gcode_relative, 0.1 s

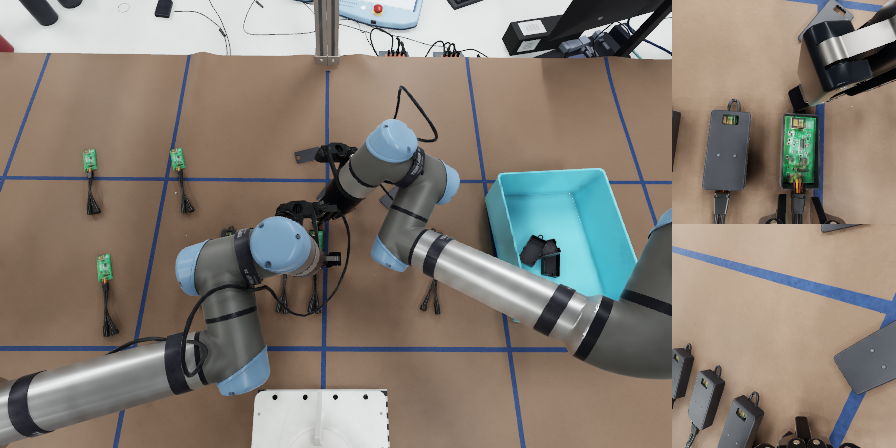R 480 14 16, -18 47 -86, 31 -80 -51, 0. L 380 17 26, 14 -12 -98, 1 -99 12, 26. Camera 193 -21 796, 34 -1 -94, -1 -100 1

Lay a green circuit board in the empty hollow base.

T1 G91 G1 X3.7 Y-13.3 Z9.8 A0.0 B0.0 C0.0 S0.0
T2 G91 G1 X3.5 Y0.4 Z14.8 A0.3 B0.0 C-0.8 S26.0
